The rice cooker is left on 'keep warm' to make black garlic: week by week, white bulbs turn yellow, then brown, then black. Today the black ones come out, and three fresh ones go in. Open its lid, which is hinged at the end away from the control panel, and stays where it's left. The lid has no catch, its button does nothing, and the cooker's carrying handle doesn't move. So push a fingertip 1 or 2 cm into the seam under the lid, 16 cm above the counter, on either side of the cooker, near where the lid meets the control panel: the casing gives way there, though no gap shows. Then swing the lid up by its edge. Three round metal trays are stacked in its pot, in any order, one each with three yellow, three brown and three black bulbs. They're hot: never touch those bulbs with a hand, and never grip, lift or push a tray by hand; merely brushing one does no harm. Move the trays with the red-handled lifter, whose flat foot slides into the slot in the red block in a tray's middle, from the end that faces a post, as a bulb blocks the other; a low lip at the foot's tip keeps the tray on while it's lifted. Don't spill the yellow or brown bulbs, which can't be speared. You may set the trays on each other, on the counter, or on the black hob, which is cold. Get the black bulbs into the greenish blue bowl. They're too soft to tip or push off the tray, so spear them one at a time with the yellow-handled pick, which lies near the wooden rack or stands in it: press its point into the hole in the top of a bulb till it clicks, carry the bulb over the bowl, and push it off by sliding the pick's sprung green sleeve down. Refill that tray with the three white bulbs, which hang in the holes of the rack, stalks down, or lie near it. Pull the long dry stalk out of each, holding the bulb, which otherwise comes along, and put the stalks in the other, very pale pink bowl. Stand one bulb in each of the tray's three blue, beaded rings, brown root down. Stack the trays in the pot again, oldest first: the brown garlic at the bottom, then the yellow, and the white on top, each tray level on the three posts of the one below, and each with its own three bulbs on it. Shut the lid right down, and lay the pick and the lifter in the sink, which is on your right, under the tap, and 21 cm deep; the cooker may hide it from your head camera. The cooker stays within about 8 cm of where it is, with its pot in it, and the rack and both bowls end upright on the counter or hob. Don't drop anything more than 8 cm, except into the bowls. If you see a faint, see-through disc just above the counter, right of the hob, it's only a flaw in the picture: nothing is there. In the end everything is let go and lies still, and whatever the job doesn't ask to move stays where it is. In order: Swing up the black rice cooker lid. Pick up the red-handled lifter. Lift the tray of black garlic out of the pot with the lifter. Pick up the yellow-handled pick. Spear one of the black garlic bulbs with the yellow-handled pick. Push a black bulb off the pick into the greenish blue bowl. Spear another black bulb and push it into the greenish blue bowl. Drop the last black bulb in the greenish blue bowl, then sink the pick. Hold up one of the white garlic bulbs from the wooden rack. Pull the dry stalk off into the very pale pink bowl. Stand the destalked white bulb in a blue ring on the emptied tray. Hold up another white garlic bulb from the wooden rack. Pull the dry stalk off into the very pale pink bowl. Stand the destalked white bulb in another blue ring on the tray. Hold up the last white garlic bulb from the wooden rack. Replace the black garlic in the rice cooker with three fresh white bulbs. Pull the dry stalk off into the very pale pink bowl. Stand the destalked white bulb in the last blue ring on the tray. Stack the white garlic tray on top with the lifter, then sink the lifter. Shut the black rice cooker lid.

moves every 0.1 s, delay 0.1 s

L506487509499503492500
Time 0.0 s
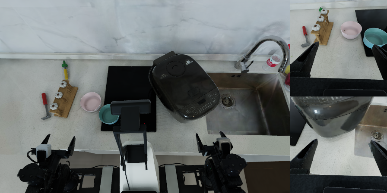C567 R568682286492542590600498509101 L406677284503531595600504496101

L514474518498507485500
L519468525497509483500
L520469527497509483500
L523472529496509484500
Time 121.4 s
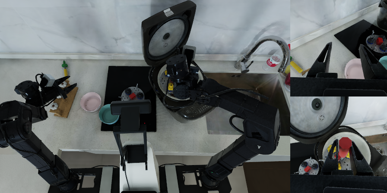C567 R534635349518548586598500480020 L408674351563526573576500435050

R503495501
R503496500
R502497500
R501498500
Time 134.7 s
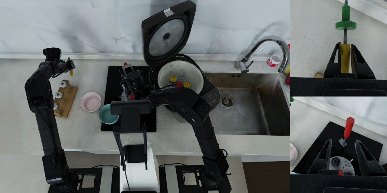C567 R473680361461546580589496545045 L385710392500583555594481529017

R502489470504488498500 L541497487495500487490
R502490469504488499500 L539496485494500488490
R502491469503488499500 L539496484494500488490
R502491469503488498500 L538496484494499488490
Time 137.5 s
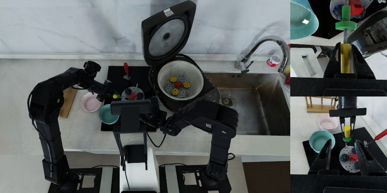C567 R471674319423537552545474586045 L461693336569572492547465581017

L508493484494500498490
L507493486495500498490
L505494489496500499490
L505495490496501499490
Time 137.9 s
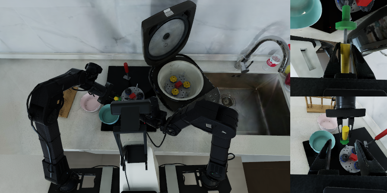C567 R471674319423537552545474586045 L463692332570570487546470584017

L506495490496501498490
L506495491497500498490
L505495491497500499490
L504495493
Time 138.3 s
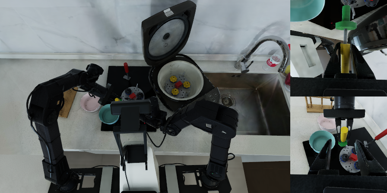C567 R471674319423537552545474586045 L465691329571568484545473585017

L503497496
L502498497
L501498497
L502498498
L502498498
L501498498
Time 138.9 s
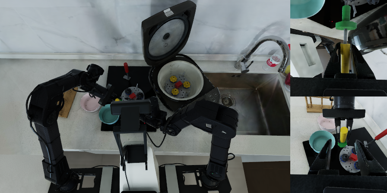C567 R471674319423537552545474586045 L465690328571568483545474585017

hold
hold
hold
hold
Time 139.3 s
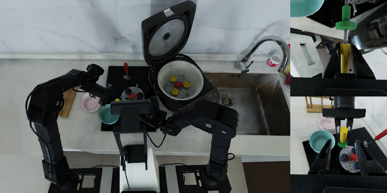C567 R471674319423537552545474586045 L466690328572568483545474585017

R493506507499501500491
R487510512499501500491
R485513514499502499495
R493508511
R494505509
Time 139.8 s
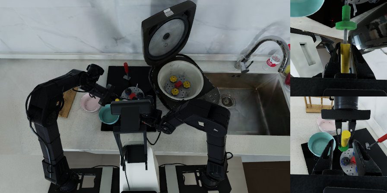C567 R467677321423537551545474586037 L466690328572568483545474585017

R493505510
R493506510
R495506507
R496504507
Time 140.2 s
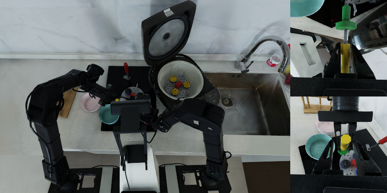C567 R464678324423537552545474585037 L466690328572568483545474585017

R496504507
R496504507
R495505507
R497503507500500499500
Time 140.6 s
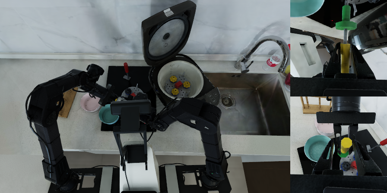C567 R462679325423537552546474585037 L466690328572568483545474585017

R499502505500500499463
R501501504500501500463
R501501503500501500477
R501502502500500500484
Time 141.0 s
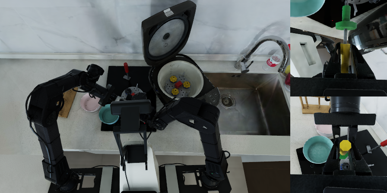C567 R461680326423538552545474585017 L465690328571568482545474585017

R501502502500500500484
R501502502500500500484
R501502501
R501501501
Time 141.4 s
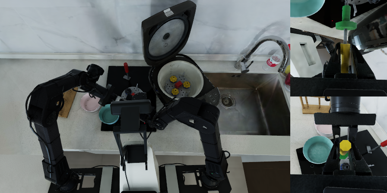C567 R461680326423537552545474586017 L465690328571568483545474585017

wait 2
L501499500500500499534
L501500500500500499534
L499501500500500501527
R499498499 L499502501500500501508
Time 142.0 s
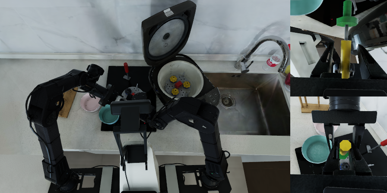C567 R461681327423538552545474585017 L466689327572567482545474585046

R499498499 L499501501
R499498499
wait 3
L489491504
L478481507502500500500
L475479511
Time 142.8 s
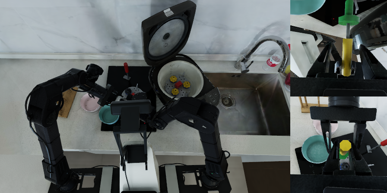C567 R461681327423538552545474585017 L463688327571567481547474585050

R503496509494503500490 L479481508508503498466
R506493519488506499490 L482485505513508496466
R508487528487508500490 L487492502514509496479
R509484532488509500490 L492497501515509497500
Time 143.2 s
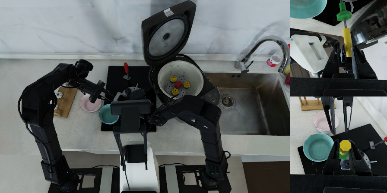C567 R462681329426546550548483586017 L456682329572567484552462576019

R509487530488508500490 L496500499515510496500
R509489529487508500490 L496501498514510496500
R508503523491506500490 L496502498514509496500
R505516517495504500490 L496501498514509496500
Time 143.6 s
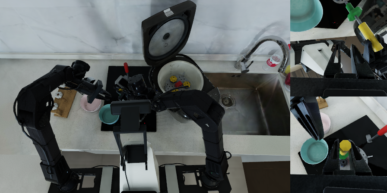C567 R465676340432554549557498582017 L454682329573567488561444557017

R503519507496502499490 L497500498508505498500
R502512503 L497501498508505498500
R501501502 L497502498513509497500
R501499503 L496502498515510496500
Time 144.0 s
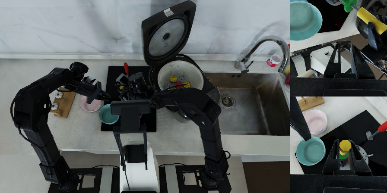C567 R465682342434558547558501581017 L453682329574566490564434540017

R501499503 L496501498514509496500
R501499502 L496501498514509496500
R501499502 L496501498514510496500
L496502498514510497500
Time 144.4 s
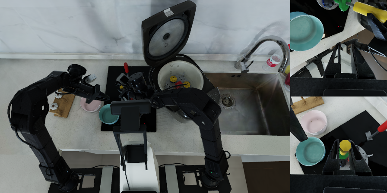C567 R466682342434558548559501581017 L452683328576564493565425514017

L496502498514509497500
L496501498514509496500
L495502498515509496500
L496502498515510496500
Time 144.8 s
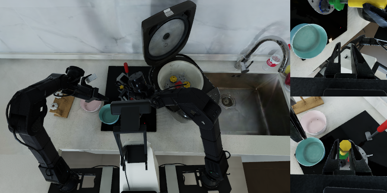C567 R466681343434557548559501581017 L451683327578562495561422487017

L496502497514510496500
L496501498514509496500
L496501498514509496500
L496501498514510496500
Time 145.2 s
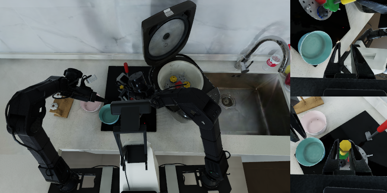C567 R466681343434557548559501581017 L450684326581559496553425461017

L496502498514510496500
L496503498514509496500
L496503497513509497500
L496503498513509497500
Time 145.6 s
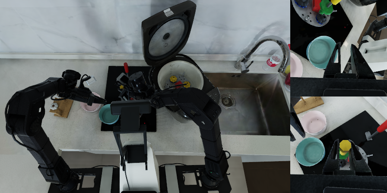C567 R466681343434557548559501581017 L449684326583556496542434438017

L496503498514510496500
L496504497513510496500
L495504497512509497500
L496504498513509497500
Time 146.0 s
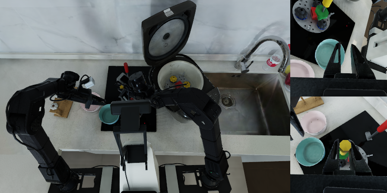C567 R466681343434557548559501581017 L448685325585553495528449419017

L496504498513510496500
L496504497512510496500
L496504498512509496500
L496502499514509496500
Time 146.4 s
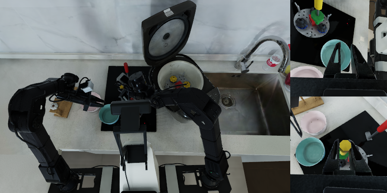C567 R466681343434557548559501581017 L447686323586550492512466407017

L496502499514509497500
L497502500507505498500
hold
hold
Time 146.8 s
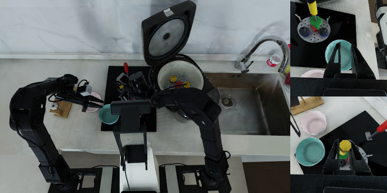C567 R466681343434557548559501581017 L446686323587549491501480402017

hold
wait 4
R505502495
R511504490501499499490
R514506487
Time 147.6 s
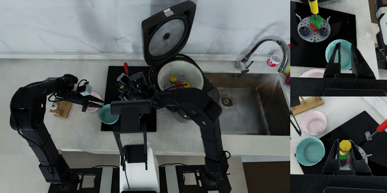C567 R467681342433557548559501581017 L445686323587549491501480402017

R514507487
R509510492
R504513497
R501514499
